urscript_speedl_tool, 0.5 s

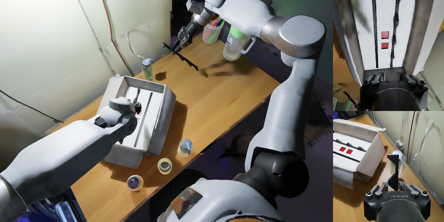R 39 682 621, -54 84 -11, -16 3 99, 27. L -146 684 331, -3 81 58, -97 -17 19, 33. Camera 963, 0 92 39, 100 0 0

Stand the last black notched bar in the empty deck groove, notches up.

speedl(in_tool([0.057, -0.076, -0.097, 0.04, 0.35, 0.28]), a=5) # right
rq_move(255) # right
speedl(in_tool([-0.013, -0.017, -0.014, -0.05, -0.11, 0.00]), a=5) # left
rq_move(171) # left
